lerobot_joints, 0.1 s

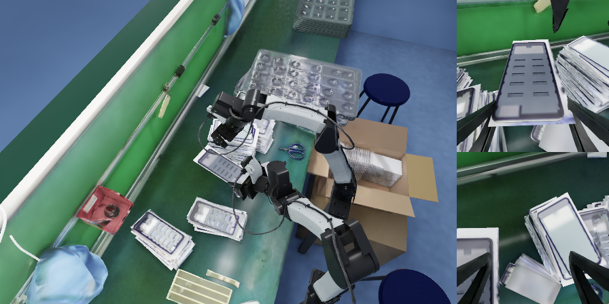R joints 9 121 127 -72 12 19, 490 -166 225, 43 -14 -89, -23 -97 4, 97. L joints -43 92 51 16 -27 -12, 386 -46 175, 90 -21 -38, -23 -97 -1, 84. Camera 221 440 1075, 22 -52 -83, -92 -39 0
{"right_j1.pos": 9.1, "right_j2.pos": 120.6, "right_j3.pos": 127.3, "right_j4.pos": -72.2, "right_j5.pos": 11.8, "right_j6.pos": 19.3, "right_grip.pos": 99, "left_j1.pos": -43.1, "left_j2.pos": 92.5, "left_j3.pos": 50.8, "left_j4.pos": 16.1, "left_j5.pos": -27.3, "left_j6.pos": -12.3, "left_grip.pos": 86}

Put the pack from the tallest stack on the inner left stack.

{"right_j1.pos": 4.1, "right_j2.pos": 117.5, "right_j3.pos": 121.7, "right_j4.pos": -66.7, "right_j5.pos": 9.3, "right_j6.pos": 13.0, "right_grip.pos": 100, "left_j1.pos": -41.4, "left_j2.pos": 86.8, "left_j3.pos": 43.1, "left_j4.pos": 20.1, "left_j5.pos": -29.2, "left_j6.pos": -13.5, "left_grip.pos": 80}
